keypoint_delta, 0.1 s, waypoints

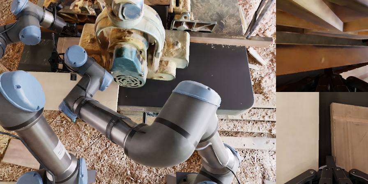R -343 857 443, -36 89 28, 4 -29 96, 0. L -337 857 649, 55 82 15, 84 -55 -5, 0. Camera 878, -3 94 35, 100 3 0

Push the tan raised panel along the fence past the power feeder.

R484503501495500496495498505 L482502500500500499499500499
